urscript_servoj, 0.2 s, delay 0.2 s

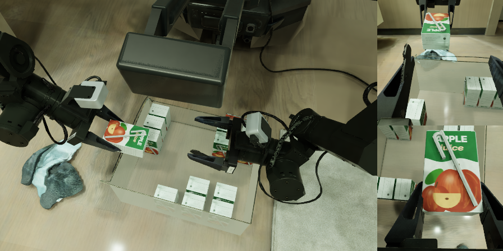R joints 13 74 -49 -12 36 -87, 306 -164 246, 0 75 -66, 100 2 2, 51. L joints -30 108 -53 -64 -64 65, 279 0 257, 3 -100 7, -100 -3 1, 79. Camera 556 42 768, -50 -11 -86, -21 98 0
servoj([0.2202, 1.2976, -0.8523, -0.2132, 0.6253, -1.5209]) # right
rq_move(127) # right
servoj([-0.5221, 1.8794, -0.9186, -1.1084, -1.1148, 1.1414]) # left
rq_move(54) # left

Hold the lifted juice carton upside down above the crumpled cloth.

servoj([0.3875, 1.5777, -0.8444, -0.5661, 0.8895, -1.4319]) # right
rq_move(167) # right
rq_move(52) # left
